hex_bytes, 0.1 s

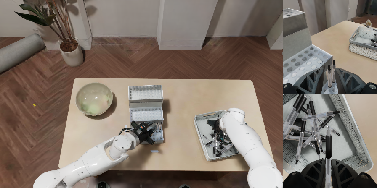R 406 1175 455, 1 97 23, -94 -7 34, 8. L 64 1115 451, 63 48 61, 69 3 -73, 16. Camera 1300, 0 87 50, 100 0 0

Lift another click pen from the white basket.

7F67DD7CF8287C5808FFF800800800800800800D09
